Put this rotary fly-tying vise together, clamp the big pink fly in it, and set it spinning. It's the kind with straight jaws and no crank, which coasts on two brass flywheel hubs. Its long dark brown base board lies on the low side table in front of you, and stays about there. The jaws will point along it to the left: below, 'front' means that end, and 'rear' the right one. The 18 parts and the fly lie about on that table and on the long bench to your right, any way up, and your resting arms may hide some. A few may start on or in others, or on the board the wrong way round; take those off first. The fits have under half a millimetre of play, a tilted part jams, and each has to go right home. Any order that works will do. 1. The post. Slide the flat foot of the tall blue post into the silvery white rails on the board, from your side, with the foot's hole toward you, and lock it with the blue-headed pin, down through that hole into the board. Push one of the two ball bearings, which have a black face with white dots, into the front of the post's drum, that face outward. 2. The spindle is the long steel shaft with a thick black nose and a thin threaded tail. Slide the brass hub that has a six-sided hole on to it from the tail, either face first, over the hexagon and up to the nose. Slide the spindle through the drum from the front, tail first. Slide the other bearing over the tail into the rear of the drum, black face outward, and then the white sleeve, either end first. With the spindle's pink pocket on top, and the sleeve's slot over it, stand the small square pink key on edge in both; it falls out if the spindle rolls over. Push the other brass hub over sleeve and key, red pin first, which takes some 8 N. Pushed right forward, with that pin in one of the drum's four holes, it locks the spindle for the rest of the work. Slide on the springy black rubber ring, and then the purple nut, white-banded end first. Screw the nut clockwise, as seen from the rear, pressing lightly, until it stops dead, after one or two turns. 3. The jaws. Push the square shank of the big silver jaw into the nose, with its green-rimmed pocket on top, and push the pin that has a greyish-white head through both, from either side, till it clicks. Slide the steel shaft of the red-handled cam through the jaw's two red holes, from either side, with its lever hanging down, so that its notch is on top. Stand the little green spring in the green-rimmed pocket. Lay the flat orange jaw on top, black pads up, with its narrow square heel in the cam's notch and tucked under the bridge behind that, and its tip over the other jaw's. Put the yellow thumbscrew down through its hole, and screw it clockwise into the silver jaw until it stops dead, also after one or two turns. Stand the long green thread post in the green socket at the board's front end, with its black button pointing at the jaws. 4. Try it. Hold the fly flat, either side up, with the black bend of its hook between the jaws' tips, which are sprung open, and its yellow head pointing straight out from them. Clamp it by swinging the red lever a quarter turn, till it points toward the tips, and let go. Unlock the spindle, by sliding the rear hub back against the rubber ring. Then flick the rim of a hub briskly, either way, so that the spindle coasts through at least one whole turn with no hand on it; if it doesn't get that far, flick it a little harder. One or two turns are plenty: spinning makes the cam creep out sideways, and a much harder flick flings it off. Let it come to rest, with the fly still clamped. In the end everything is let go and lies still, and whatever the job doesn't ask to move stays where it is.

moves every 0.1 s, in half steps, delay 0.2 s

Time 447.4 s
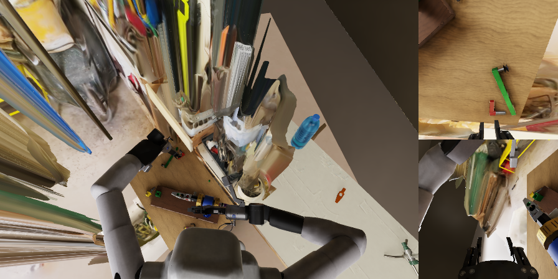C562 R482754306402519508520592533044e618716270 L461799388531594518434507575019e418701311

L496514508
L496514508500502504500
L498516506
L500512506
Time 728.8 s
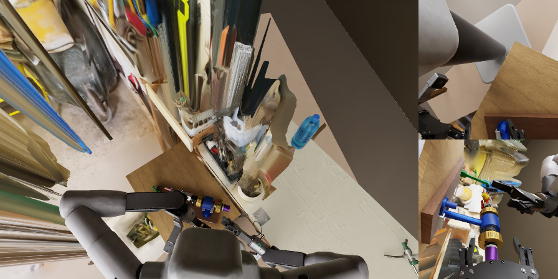C562 R516779300420482557492409460070e619729250 L493781291531594485415535539068e395696295

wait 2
L510474540512510503500
L522448581524520507500
L533428606532526508500
L531428607532528508500
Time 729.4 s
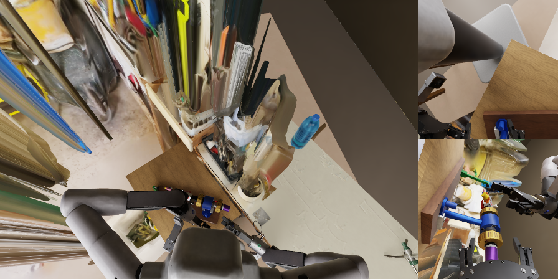C562 R516779300420482557492409460070e619729250 L493779295529595487416531544068e397694297

L533428604530528508500
L534426612532524508500
L534424620536522508500
L531426607532526508500
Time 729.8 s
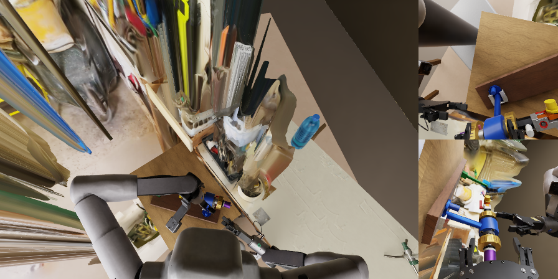C562 R516779300420482557492409460070e619729250 L499766315521598501426515565068e407685304

L521454561518516505500
L511482519506504500500
L504498500
hold
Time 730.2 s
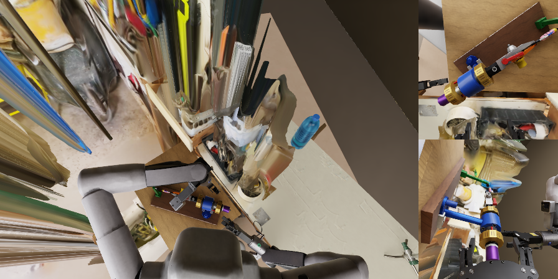C562 R516779300420482557492409460070e619729250 L503755332518597516435499576068e415679308

hold
hold
hold
hold
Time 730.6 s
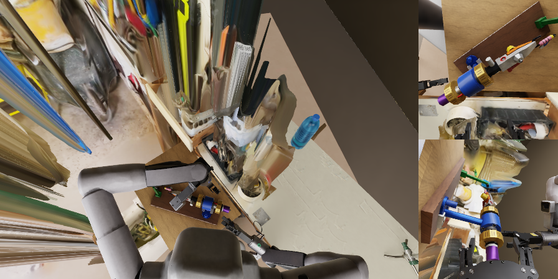C562 R516779300420482557492409460070e619729250 L503755332518597516435499576068e415679308

hold
hold
hold
hold
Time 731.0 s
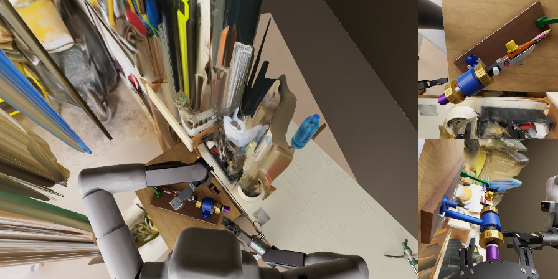C562 R516779300420482557492409460070e619729250 L503755332518597516435499576068e415679308

hold
hold
hold
hold
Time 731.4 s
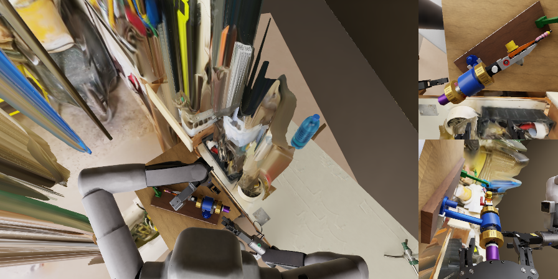C562 R516779300420482557492409460070e619729250 L503755332518597516435499576068e415679308

hold
hold
hold
hold
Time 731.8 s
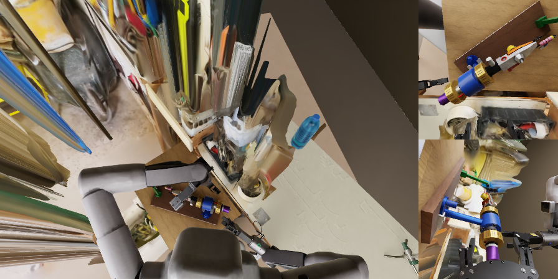C562 R516779300420482557492409460070e619729250 L503755332518597516435499576068e415679308

hold
hold
hold
hold
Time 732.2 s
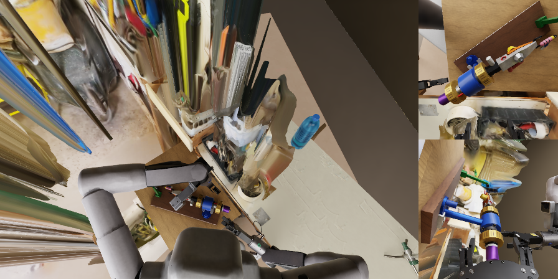C562 R516779300420482557492409460070e619729250 L503755332518597516435499576068e415679308

hold
hold
hold
hold
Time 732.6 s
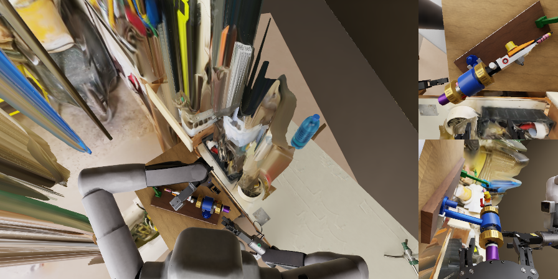C562 R516779300420482557492409460070e619729250 L503755332518597516435499576068e415679308

hold
hold
hold
hold
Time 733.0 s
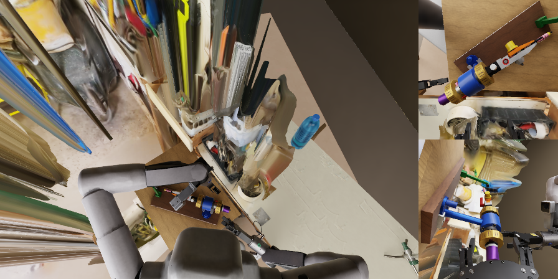C562 R516779300420482557492409460070e619729250 L503755332518597516435499576068e415679308

hold
hold
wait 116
L489508473496506502460
L479514445492512504460
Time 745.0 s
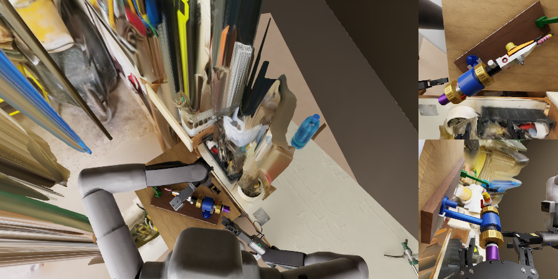C562 R516779300420482557492409460070e619729250 L503755332518597516435499576068e415679308

L473520431490514504463
L480512457494510502483
L480518457494510502493
L475524447492512502500e481500489
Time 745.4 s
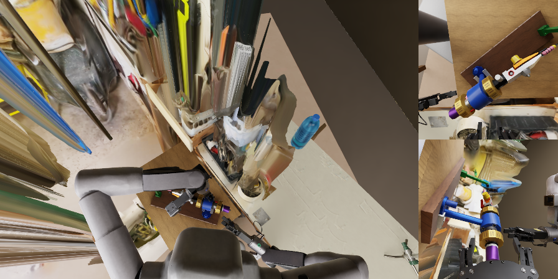C562 R516779300420482557492409460070e619729250 L500757322517598511441501581023e412679306

L471530435490516503500e479502487
L478518465494510502500
L482522465494508502500
L478534453492512504500
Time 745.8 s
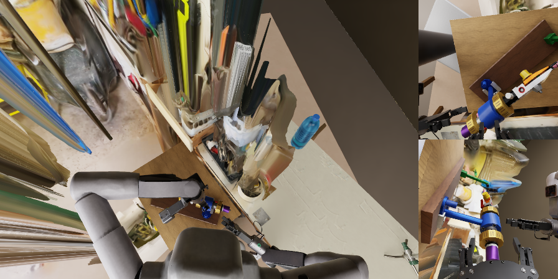C562 R516779300420482557492409460070e619729250 L496762312516599504449505586020e409681305

L473542439488516505500
L475546443490516503500
L475550447490514503500e492518498
L475550447488514505500e498512500
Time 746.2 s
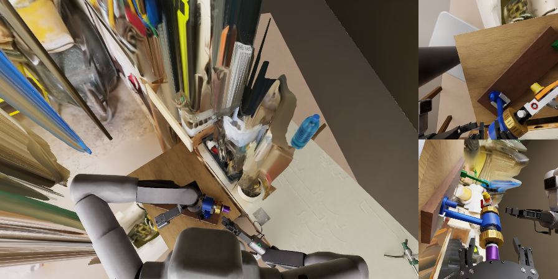C562 R516779300420482557492409460070e619729250 L492768303514599498457508590020e407684304

L483528473494508504500
L489524477494506502500
L489528477496508502500
L489530473494508502500e506498504
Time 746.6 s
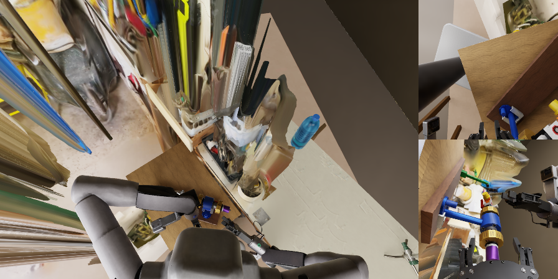C562 R516779300420482557492409460070e619729250 L488776295512599492465512593019e406688304

L489524479494506502500e508486504
L489518489
L494514490498504500500
L496514490
